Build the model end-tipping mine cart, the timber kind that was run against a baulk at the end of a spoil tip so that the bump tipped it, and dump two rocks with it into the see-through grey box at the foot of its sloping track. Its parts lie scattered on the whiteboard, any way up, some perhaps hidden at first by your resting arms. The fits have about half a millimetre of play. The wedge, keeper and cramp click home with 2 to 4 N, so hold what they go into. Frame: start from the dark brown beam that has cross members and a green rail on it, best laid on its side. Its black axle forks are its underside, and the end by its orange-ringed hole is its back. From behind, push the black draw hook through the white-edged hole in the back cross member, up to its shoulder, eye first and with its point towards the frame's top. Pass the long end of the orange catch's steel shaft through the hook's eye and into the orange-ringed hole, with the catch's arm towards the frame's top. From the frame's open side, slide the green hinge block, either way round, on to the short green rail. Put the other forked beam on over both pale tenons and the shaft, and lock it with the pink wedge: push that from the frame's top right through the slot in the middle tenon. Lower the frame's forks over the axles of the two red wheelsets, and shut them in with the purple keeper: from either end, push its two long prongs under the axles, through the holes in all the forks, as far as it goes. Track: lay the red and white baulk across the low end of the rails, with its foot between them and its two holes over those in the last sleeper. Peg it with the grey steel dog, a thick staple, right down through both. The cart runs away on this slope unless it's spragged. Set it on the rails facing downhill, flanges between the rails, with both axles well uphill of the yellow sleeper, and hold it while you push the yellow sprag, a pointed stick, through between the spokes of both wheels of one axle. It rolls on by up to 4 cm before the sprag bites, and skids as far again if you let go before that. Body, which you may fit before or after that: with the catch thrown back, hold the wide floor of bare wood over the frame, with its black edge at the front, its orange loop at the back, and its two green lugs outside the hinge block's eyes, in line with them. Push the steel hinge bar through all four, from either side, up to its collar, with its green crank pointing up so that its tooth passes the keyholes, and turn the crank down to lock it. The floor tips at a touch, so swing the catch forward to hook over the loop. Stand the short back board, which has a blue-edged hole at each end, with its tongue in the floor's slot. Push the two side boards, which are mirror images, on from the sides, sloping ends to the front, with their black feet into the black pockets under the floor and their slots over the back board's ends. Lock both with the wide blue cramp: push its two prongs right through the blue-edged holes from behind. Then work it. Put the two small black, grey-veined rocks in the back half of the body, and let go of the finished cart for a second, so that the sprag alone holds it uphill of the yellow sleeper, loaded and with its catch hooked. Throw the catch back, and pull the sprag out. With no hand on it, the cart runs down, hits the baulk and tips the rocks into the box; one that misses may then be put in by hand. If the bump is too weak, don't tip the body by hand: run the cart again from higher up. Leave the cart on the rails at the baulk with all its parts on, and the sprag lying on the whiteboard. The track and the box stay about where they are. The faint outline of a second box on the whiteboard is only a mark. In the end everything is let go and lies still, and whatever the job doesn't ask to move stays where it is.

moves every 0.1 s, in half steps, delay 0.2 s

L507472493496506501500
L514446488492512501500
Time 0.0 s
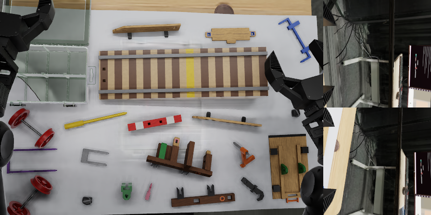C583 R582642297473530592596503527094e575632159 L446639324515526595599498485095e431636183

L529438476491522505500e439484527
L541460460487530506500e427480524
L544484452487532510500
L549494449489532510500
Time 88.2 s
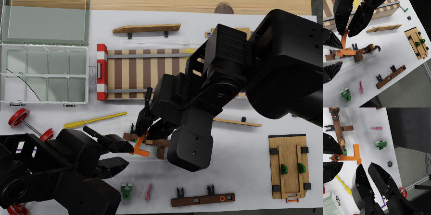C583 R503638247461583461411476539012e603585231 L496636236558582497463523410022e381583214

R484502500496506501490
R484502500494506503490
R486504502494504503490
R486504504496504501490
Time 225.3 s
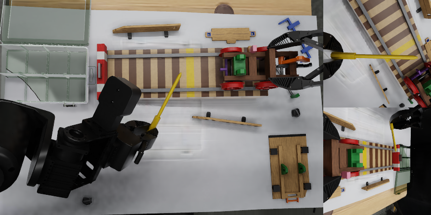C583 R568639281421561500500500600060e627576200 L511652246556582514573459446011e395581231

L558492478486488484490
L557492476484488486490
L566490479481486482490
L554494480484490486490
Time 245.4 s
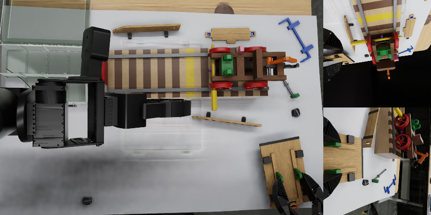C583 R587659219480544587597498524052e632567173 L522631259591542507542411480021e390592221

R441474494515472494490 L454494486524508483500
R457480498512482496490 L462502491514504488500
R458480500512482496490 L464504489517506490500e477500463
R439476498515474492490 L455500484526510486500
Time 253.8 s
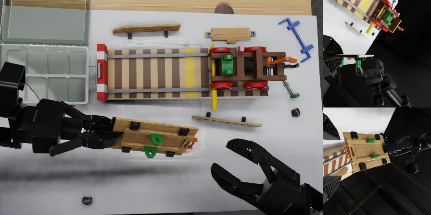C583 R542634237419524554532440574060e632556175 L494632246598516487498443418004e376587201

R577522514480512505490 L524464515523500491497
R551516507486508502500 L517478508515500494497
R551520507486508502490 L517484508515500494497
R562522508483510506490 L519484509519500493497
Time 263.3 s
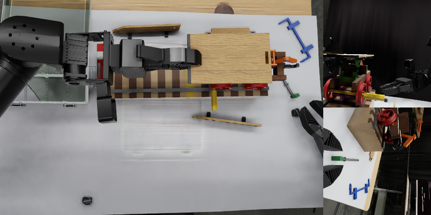C583 R606664262448526581584499555024e629583181 L532632282599488500511599493004e425612230

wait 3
L502500500
hold
L502504500
L500508500
L502510498
L501508496504498499497
L501506496
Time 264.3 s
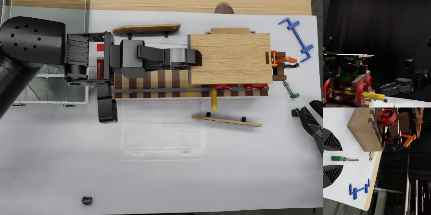C583 R606664262448526581584499555024e629583181 L532633282599488500512599493004e426612229

L499504494506500499497
L500504498508500501497
L500504498506500501497
L500506498
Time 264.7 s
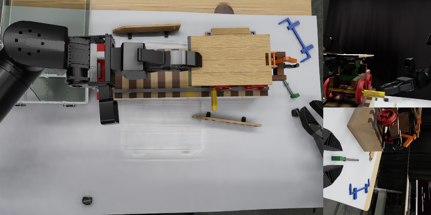C583 R606664262448526581584499555024e629583181 L532633282599487500513599497004e425613229

L500506498
L500506500
L500506500
L500506500
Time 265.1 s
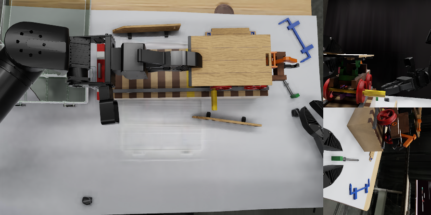C583 R606664262448526581584499555024e629583181 L532633282599487500513599498004e425612229

L500506500
L500506500
L498504500
L498504498
L500504498
L500504500
L500504500
L500504498
L498500500496500503497
L498494502494500501497
L497490505492500501497
L497486506492500499497
L497488506
L499496504
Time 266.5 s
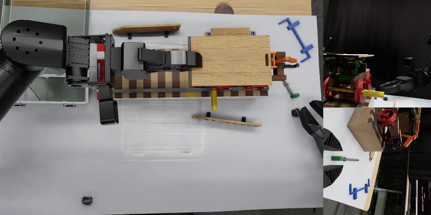C583 R606664262448526581584499555024e629583181 L532633282599488500512599493004e425612229

L500496502
L500494502
L502492500
L502492500
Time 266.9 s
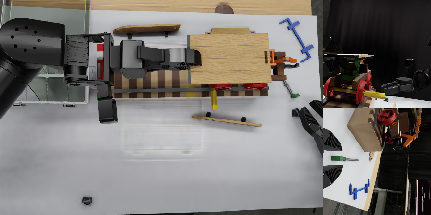C583 R606664262448526581584499555024e629583181 L532633283599488501512599493004e425612229

L502492500
L500492500
L500494500
L500494500
L500492500
L500492500
L500492500
L500492500
L500492500
L502498498
L501502494504500499497
L501504494
L501502496506500499497
L500504498506500499497
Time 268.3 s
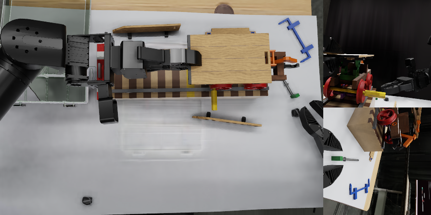C583 R606664262448526581584499555024e629583181 L532633282599488501512599494004e425612229

L499506496506500501497
L499506496506498501497
L499508496506498501497
L500510498
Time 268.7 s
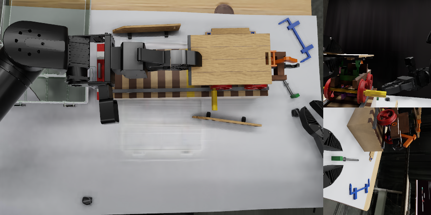C583 R606664262448526581584499555024e629583181 L532633282599487501513599499004e425612229

L500510498
L500510498
L500510498
L500510498
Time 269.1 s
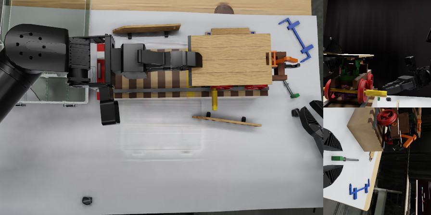C583 R606664262448526581584499555024e629583181 L532633282599487501513599501004e424613228

L500510498
L500508498
L500508498
L500508498
L500506500
L500506500
L500506498
L498506498
L498508500
L498506500
L500506500
L500506498
L498500502496502503497
L499494504490502501497
L497488506488502502497
L497482506488502500497
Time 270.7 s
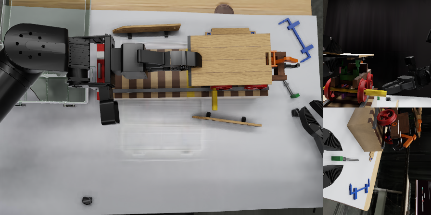C583 R606664262448526581584499555024e629583181 L532633282599488501512599497004e425612229

L499484506494502499497
L501488504
L503490504
L500488502
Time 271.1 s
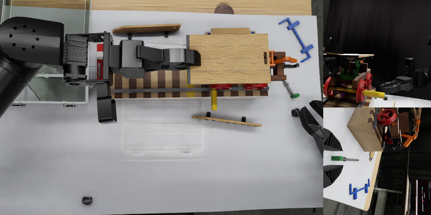C583 R606664262448526581584499555024e629583181 L532633282599490500510599492004e425612230

L500488502
L500488502
L500488502
L500488502
L500488502
L500490502
L500492500
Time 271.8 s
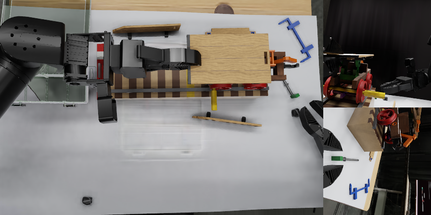C583 R606664262448526581584499555024e629583181 L532633283599489500511599492004e426612230

L500494500
L500496500
hold
hold
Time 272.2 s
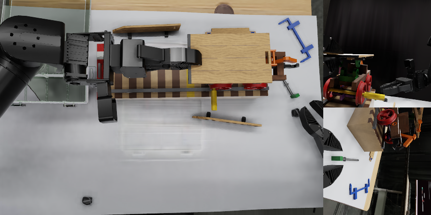C583 R606664262448526581584499555024e629583181 L532632283599488500512599492004e425612230

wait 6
L498502498
L500504498
L500506498
L502506498502498500497
L501506496
L501504494504500499497
L500504498506500501497
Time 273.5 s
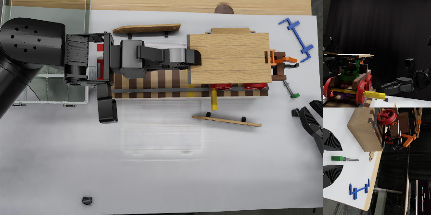C583 R606664262448526581584499555024e629583181 L532633282599488501512599493004e425612229

L500504498508500501497
L502504498508498499497
hold
hold
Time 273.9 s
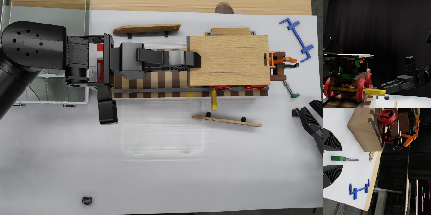C583 R606664262448526581584499555024e629583181 L532634282599488501512599499004e424612229

hold
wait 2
L500502500502500500497
L500502500504500501497
L502504500504500501497
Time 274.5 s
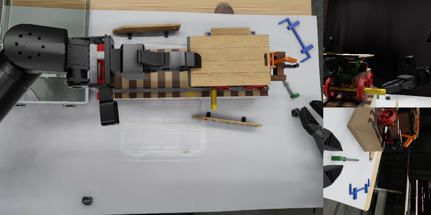C583 R606664262448526581584499555024e629583181 L532634282599487501513599500004e424613228

L502508500
L502512500
L502516500
L502510502
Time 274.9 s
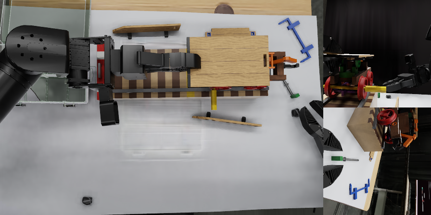C583 R606664262448526581584499555024e629583181 L532636281599488500512599501004e424613228

L502508502
L502508502
L502506502
hold
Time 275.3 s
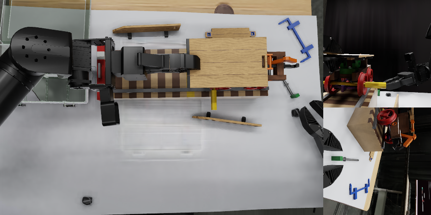C583 R606664262448526581584499555024e629583181 L532638281599488501512599501004e425613228

hold
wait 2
R493504511500506500500
R487508520500508502500
R481506521503506504500
